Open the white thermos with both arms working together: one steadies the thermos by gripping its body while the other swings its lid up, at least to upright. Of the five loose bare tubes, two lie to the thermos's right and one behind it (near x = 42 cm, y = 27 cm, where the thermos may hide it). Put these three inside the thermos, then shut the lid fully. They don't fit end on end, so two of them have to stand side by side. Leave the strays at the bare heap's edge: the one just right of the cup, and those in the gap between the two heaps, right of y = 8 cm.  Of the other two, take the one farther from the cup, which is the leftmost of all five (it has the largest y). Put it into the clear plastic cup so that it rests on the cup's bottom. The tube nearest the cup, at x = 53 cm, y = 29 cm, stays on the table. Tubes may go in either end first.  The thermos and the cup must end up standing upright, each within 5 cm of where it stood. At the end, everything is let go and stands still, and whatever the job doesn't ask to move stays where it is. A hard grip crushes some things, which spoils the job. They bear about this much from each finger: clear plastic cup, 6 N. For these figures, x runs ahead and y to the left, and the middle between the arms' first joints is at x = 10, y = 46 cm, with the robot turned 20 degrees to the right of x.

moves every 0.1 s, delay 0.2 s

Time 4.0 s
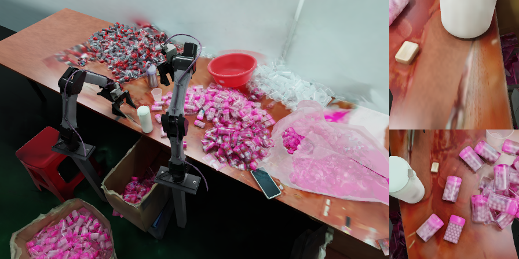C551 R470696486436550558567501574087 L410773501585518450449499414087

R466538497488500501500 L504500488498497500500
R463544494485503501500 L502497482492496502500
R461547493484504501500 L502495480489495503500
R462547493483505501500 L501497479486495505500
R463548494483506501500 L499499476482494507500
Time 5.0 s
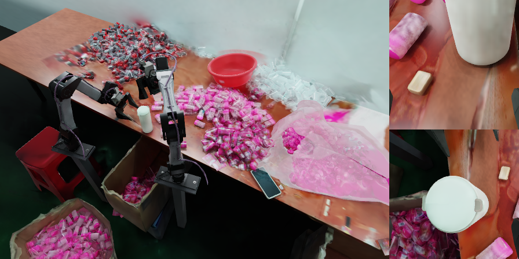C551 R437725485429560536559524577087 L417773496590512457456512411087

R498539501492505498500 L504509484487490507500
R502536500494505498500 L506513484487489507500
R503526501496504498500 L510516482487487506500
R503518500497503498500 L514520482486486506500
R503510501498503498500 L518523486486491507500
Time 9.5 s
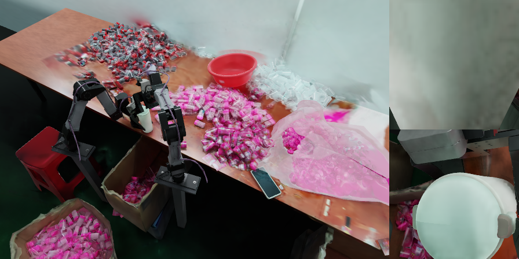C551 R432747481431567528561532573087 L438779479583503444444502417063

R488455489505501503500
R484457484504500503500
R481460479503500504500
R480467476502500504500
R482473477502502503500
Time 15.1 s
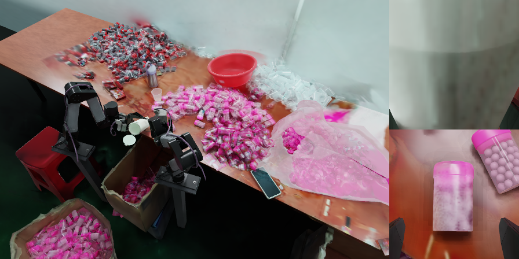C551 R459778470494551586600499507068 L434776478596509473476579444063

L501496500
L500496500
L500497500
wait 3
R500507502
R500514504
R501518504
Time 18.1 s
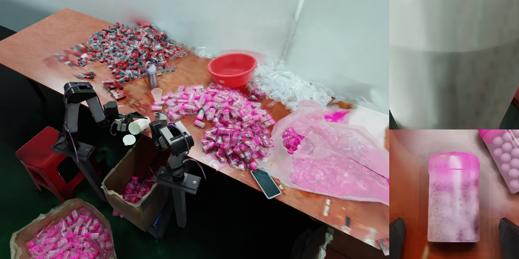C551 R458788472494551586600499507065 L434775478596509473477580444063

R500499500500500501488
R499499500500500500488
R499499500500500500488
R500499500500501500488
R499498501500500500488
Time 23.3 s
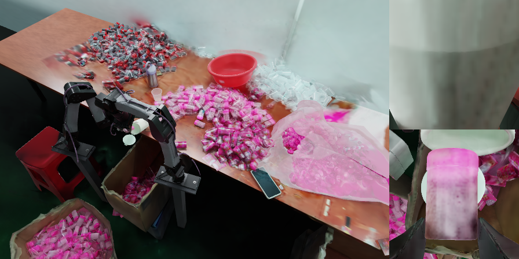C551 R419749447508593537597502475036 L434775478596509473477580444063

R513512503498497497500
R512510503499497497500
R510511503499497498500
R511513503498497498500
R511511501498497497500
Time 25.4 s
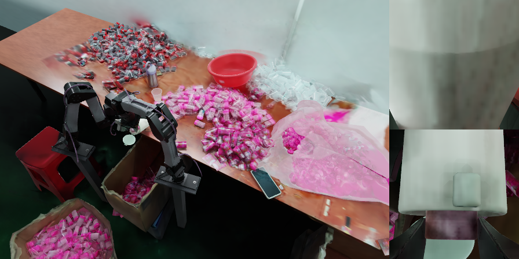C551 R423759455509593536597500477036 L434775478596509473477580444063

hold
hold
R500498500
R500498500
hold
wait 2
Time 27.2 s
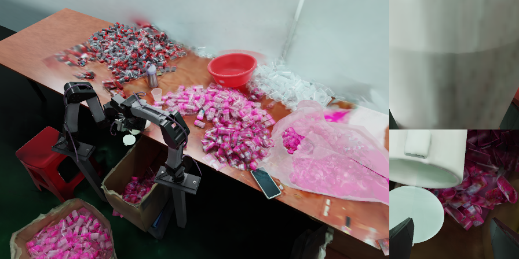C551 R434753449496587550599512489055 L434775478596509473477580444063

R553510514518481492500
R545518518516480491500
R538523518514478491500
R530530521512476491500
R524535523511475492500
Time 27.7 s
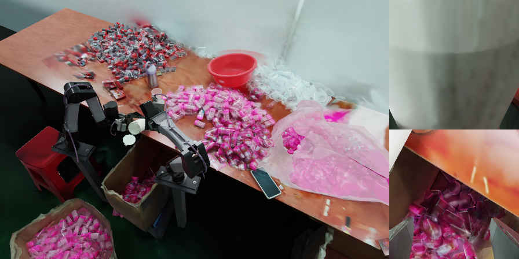C551 R458755459485564575599513508055 L434775478596509473477580444063

R516539524509475494500
R510540523508474495500
R504537522507475497500
R502538519505477497500
R499535515504479499500
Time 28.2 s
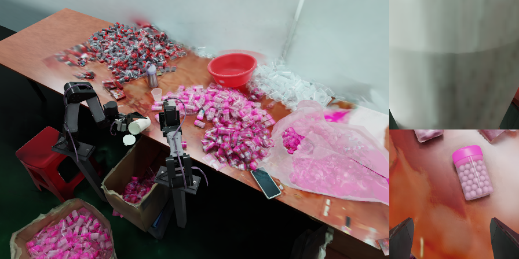C551 R470767474475549583596503527055 L434775478596509473477580444063

R499530514504481500500
R498526511503484501500
R497524508502486501500
R494518501500489501500
R492512497498491501500
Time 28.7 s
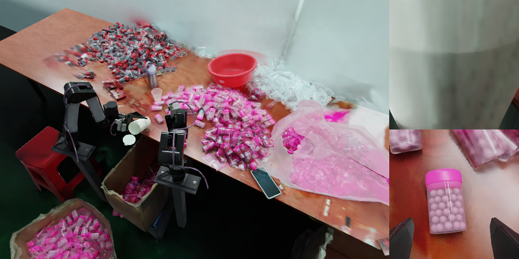C551 R473776482463542583591499541055 L434775478596509473477580444063

R492507496498494501500
R495506498498496501500
R496506499498497501500
R496506498498497501500
R497504499498498501500
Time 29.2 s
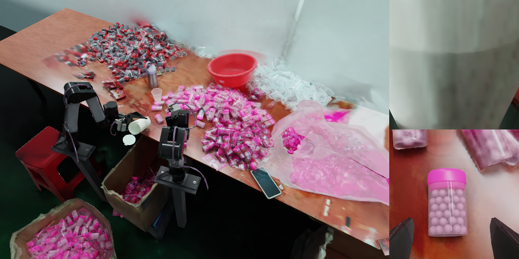C551 R472777481460542581589499545055 L434775478596509473477580444063

R498502500
hold
hold
hold
R500498501
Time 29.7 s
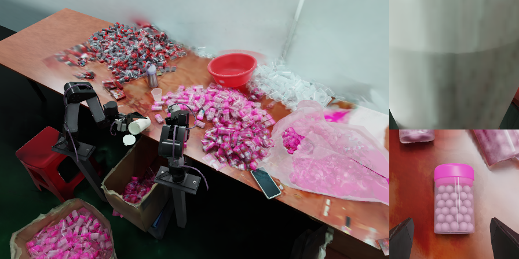C551 R471779481458543580588501547055 L434775478596509473477580444063

R500498501
R500499501
R500499501
R501499501
R501499501
hold
R500499501
R500499501
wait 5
R499507504500500500512
R499513506500499500512
R498518504499499500508
R497518500
R496516498
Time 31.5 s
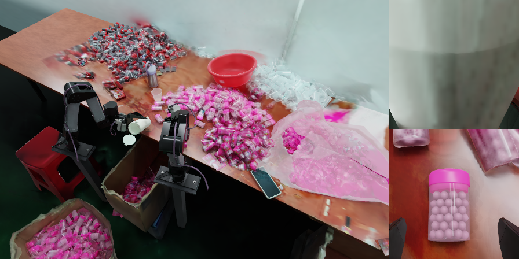C551 R472781484458542580588499547067 L434775478596509473477580444063

R496518495
R496518493497499500500
R496519491496499500500
R496519490496499500500
R496519489496499500500
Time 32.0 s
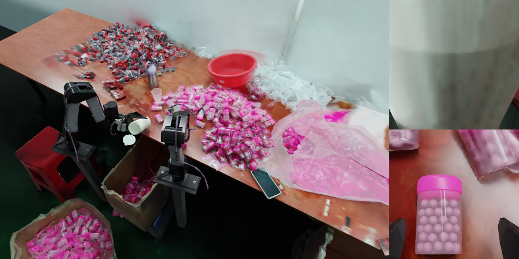C551 R472784486458541581588499547067 L434775478596509473477580444063

R496516489496499500500
R496513489496499501500
R496510490
R496509490
R496509489
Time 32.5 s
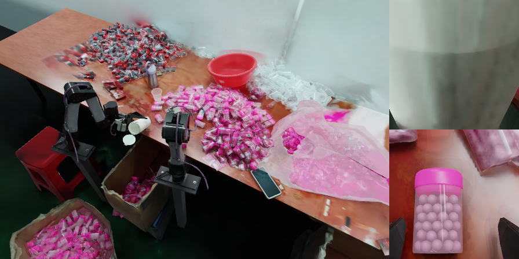C551 R472786486458541581588499547067 L434775478596509473477580444063

R496509489
R496507492
R497504496
R497502498
R498501498
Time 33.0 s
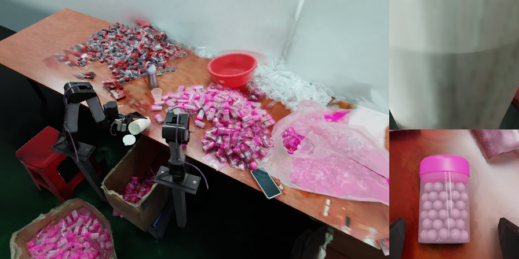C551 R472788483457543580588500547067 L434775478596509473477580444063

hold
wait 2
R499500500500500500494
R499500500500500500494
R500500500500500500488
R501500500500501500488
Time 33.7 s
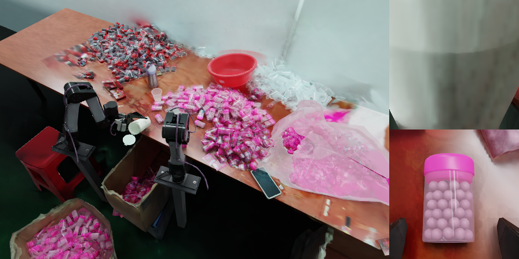C551 R471788483457543579588501548062 L434775478596509473477580444063

R501500500500501500488
R501500500501501500488
R501499501501501500488
R501500500500501500488
R501501500499500500488
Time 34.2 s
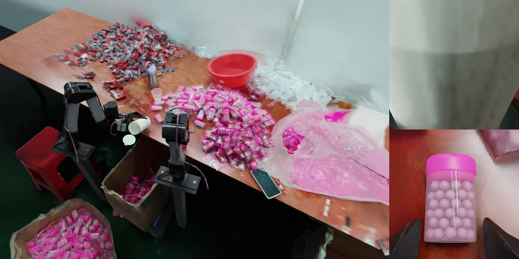C551 R471788483457542580588500548038 L434775478596509473477580444063

R501501500499500500488
R501501501500500500494
R501500501500500500494
R500486500499501500494
R500471499499501500504
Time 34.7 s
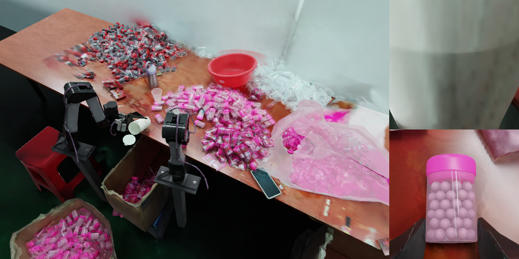C551 R471788483457542580588500548036 L434775478596509473477580444063

R496457496501502499500
R493446499504504498500
R490440499506506498500
R490439496505508498500
R489440492504510498500
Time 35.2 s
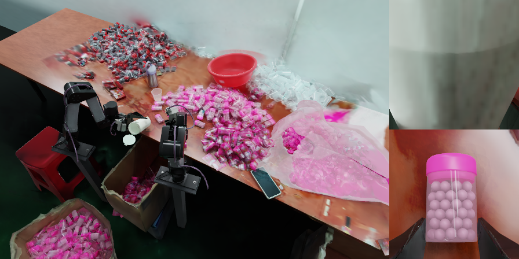C551 R467780475457551574588506547036 L434775478596509473477580444063

R489437490503511498500
R488433488503513498500
R488430486503515499500
R488428484503517499500
R489427483502518500500
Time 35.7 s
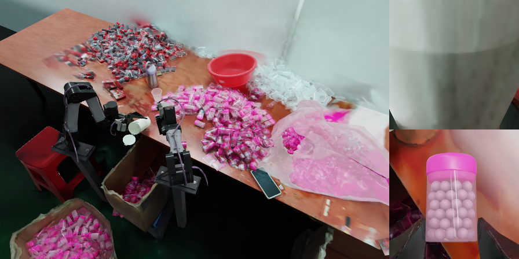C551 R457760461463561570590506543036 L434775478596509473477580444063

R489427483502520501500
R488428483502521502500
R485437485501523502500
R482446488499524502500
R477460494498527503500
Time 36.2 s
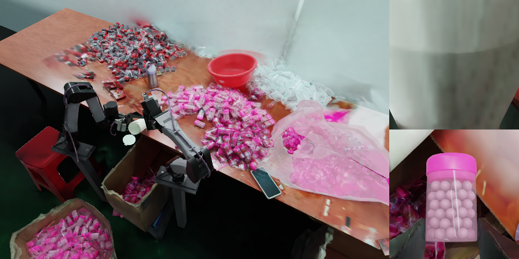C551 R449737447475570567595502533036 L434775478596509473477580444063

R471470499498529505500
R464490504495530506500
R458504507493531506500
R459514510492529506500
R460519510493526506500
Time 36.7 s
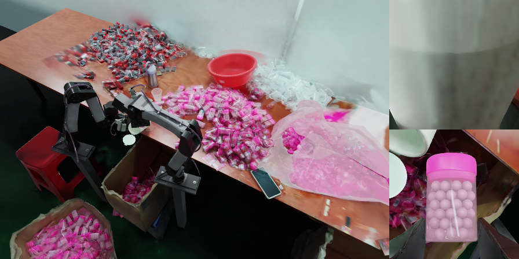C551 R436737443500582558600497504036 L434775478596509473477580444063

R466517509494522506500
R470513506494518506500
R474509505495515506500
R477507505496512505500
R484501504498508505500
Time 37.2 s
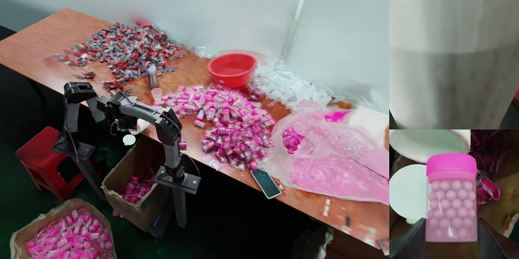C551 R425746445512588547598496481036 L434775478596509473477580444063

R490496504500505504500
R495492504502503504500
R496492505503502503500
R496493505503501502500
R496493505502501502500
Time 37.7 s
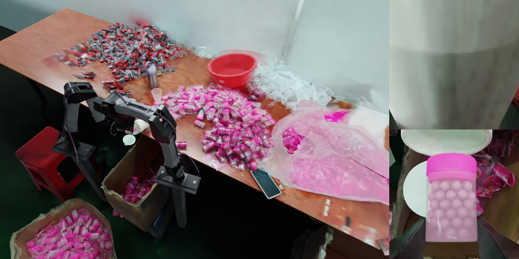C551 R421748445514589543597497475036 L434775478596509473477580444063

R497494505
R499496504
R501499503
R501500502
R501500502
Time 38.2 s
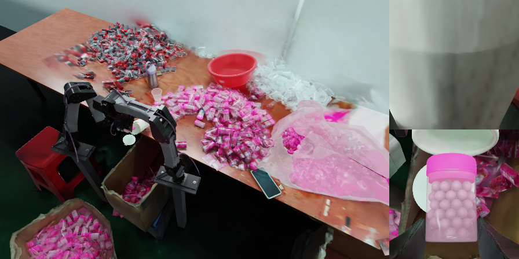C551 R420746445512589544597500475036 L434775478596509473477580444063

R501500502
R501499502
R501499502
hold
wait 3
R501504499
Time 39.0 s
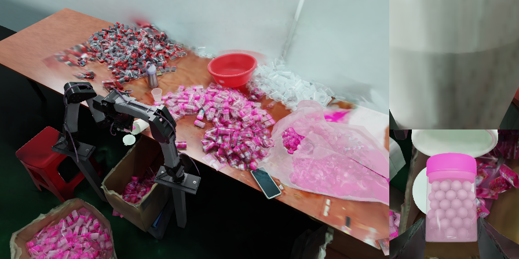C551 R420746446512589544597499474036 L434775478596509473477580444063

R501507498
R503510496
R503513495500500499500
R505515499
R505513503
R508515508
R510517511
R510513506
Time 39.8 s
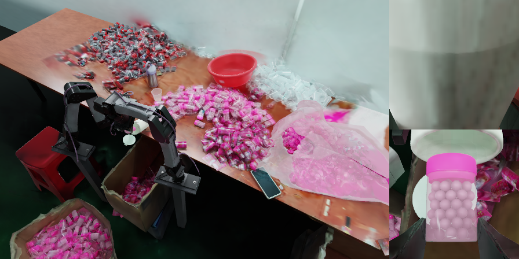C551 R420751448512589545596500473036 L434775478596509473477580444063

R509512504499497498500
R507511504500497499500
R508512504
R508510502
R507509502
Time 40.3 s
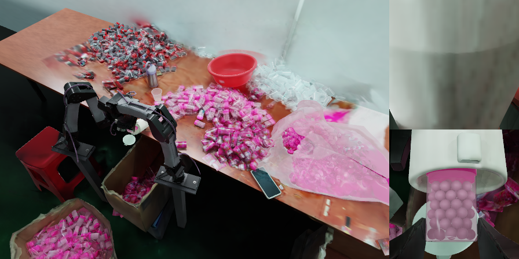C551 R422755453513588545596500472036 L434775478596509473477580444063

R507508502
R507509502
R507509502
R506509501
R506508498498498499500
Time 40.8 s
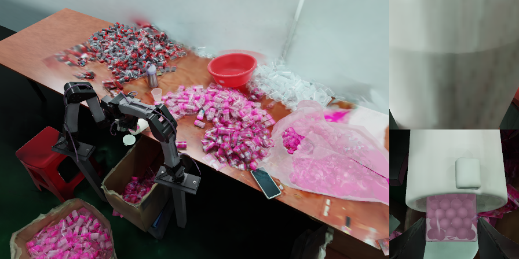C551 R423757456513588546596500472036 L434775478596509473477580444063

R505507496498498498500
R504506495498498499500
R503506495
R504506495
R504506495
R503504496
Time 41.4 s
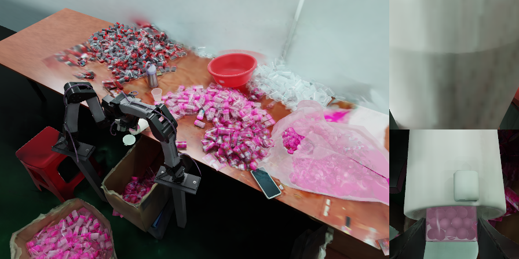C551 R424759456514588545596499473036 L434775478596509473477580444063

R500501497
R499499498
R499498498
R500498498
R500498499
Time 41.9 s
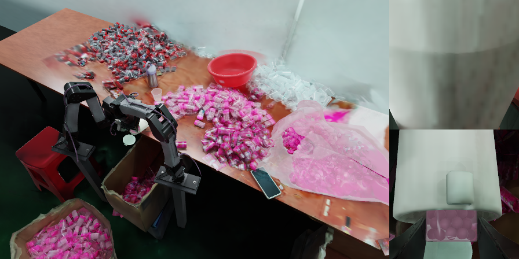C551 R424760455514589544597498474036 L434775478596509473477580444063

R499498500
hold
hold
hold
R500499499500500500520
R500499499500500500520
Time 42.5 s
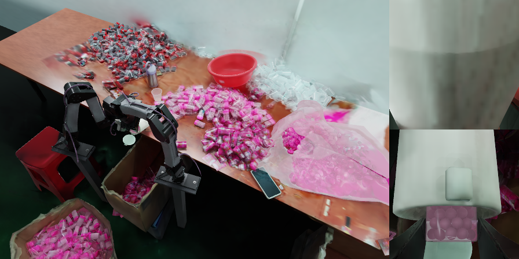C551 R424759455513589544597498474036 L434775478596509473477580444063

R500485494502498500514
R500472489504496500500
R507459505511489502500
R510451525517483505500
R519451537521479504500
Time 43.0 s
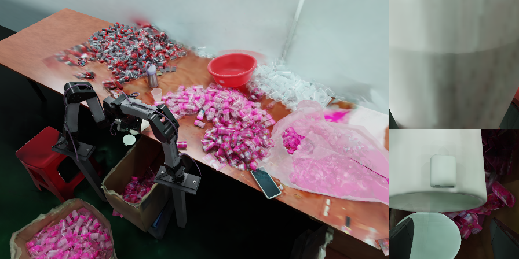C551 R425753454508587548598502480055 L434775478596509473477580444063

R531460539520479498500
R535479536518477493500
R532492534516476491500
R529510529513475490500
R524521526512474491500
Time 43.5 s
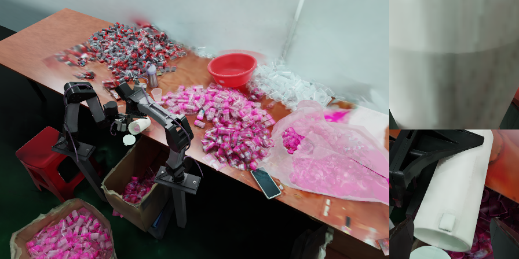C551 R434737471489568572599516501055 L434775478596509473477580444063

R520535521510474492500
R516543518509475493500
R511550515507476494500
R508552513506477496500
R506553511505478497500
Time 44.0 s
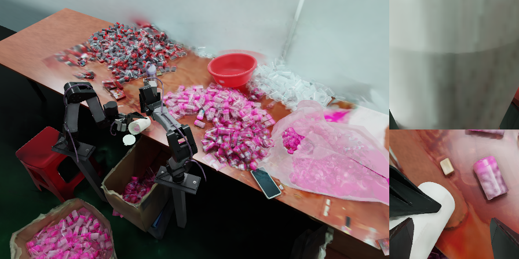C551 R446748486473550582596508527055 L434775478596509473477580444063

R505555511505479498500
R503558510503480497500
R503558508502481498500
R501551506501482499500
R501546503500484499500
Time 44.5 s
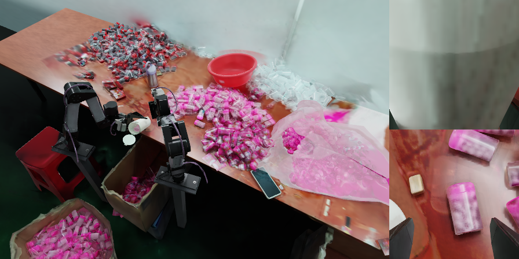C551 R452765495459537583590501544055 L434775478596509473477580444063

R498539501500486499500
R497534500500487500500
R496526497498490500500
R495520494496493500500
R494513494497495500500
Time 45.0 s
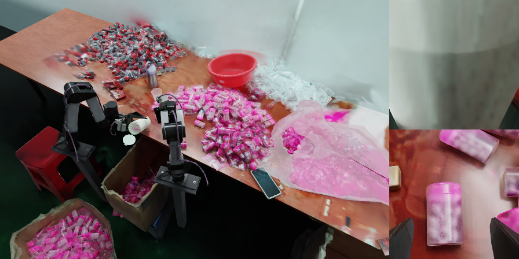C551 R454775498450534580585498553055 L434775478596509473477580444063

R495511495497496501500
R496512495496497501500
R496512495496497501500
R497510496497498500500
R499506498
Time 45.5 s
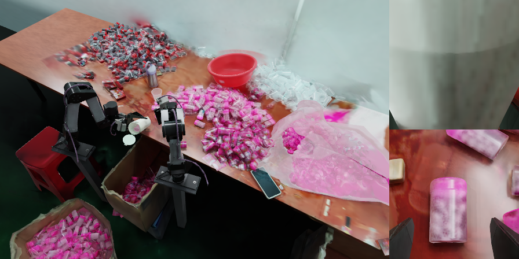C551 R453776497447534578583499556055 L434775478596509473477580444063

R499503499
hold
hold
hold
hold
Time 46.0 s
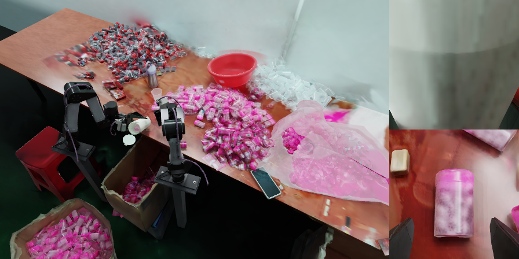C551 R452778496447536577582500557055 L434775478596509473477580444063

R499508503500500500512
R498515505500500500512
R497520504498500500507
R497518502
R497513502
R497510502
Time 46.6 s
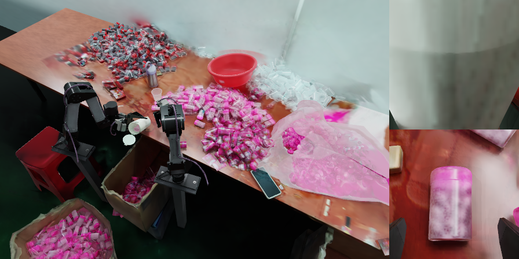C551 R452783498447536577582500557067 L434775478596509473477580444063

R497509502
R498506501
R498506501
R498506501
R498509500
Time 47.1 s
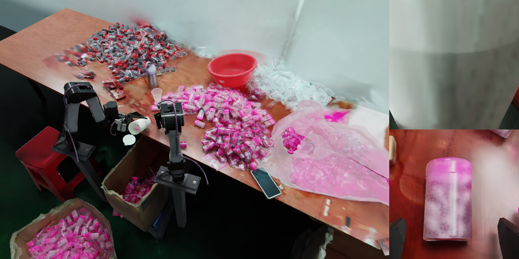C551 R452787499447535577582500557067 L434775478596509473477580444063

R499507499
R499504499
hold
hold
hold
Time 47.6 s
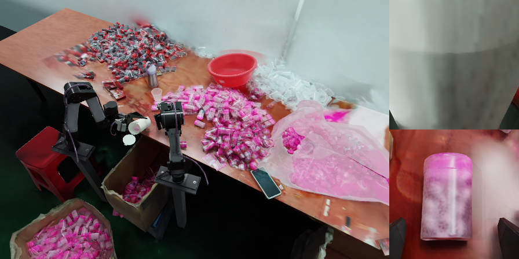C551 R452788499446536576582500557066 L434775478596509473477580444063

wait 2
R499500500500501500494
R499500500500501500494
R499500500500501500488
R500501500500501500488
R501500500500501500488
R501501500499501500488
R500500500500500500488
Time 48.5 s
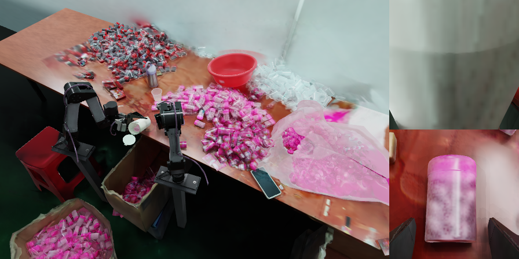C551 R452788499447536577582500557046 L434775478596509473477580444063

R500500500500500500488
R500500500500500500488
R500500500500500500488
R500500500500500500494
R500500500500500500494
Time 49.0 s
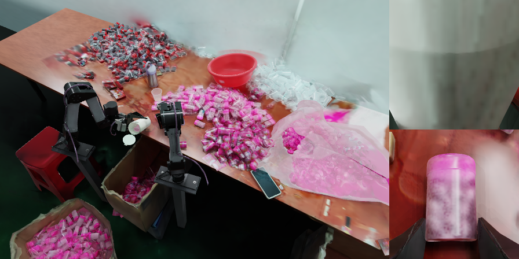C551 R452788499447536577582500557036 L434775478596509473477580444063

R500483499499500500494 L500500500497500500490
R499466497499500500504 L500500500494500501490
R498449492499503500500 L500500500491500502490
R496437491502505500500 L500501501489500503490
R495429491504507500500 L501500501488500503490
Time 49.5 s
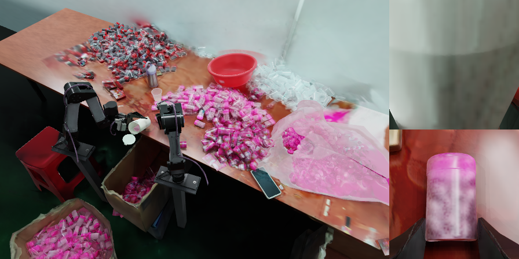C551 R452786493448545573583505556037 L434775478596508473476577441063

R495429491503508500500 L501500501488501503490
R496429490503510500500 L502499502489500503490
R497428490503511501500 L502498504490500502490
R498425488502512501500 L501497505493499501490
R498424486501512501500 L501496506496499500490
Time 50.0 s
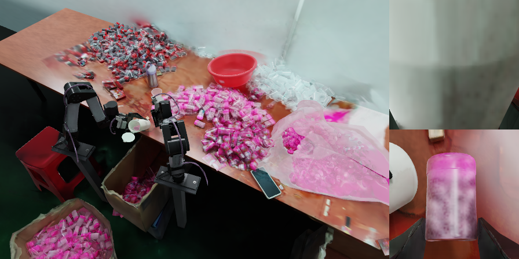C551 R449766481456555571587507549036 L434776476595508470472567431063

R497422484502513501500 L501497506
R497420482502513501500 L501496507
R497421479500514502500 L501496507
R497421478500516502500 L502497506
R493428478498518502500 L501498503
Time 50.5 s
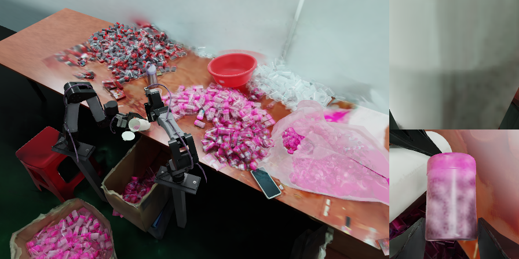C551 R447746469465565568591507540036 L434776477595508470472564429063

R490436479496521502500
R484458483491525501500
R479474487488528501500
R472493494487530501500
R468505498487531502500
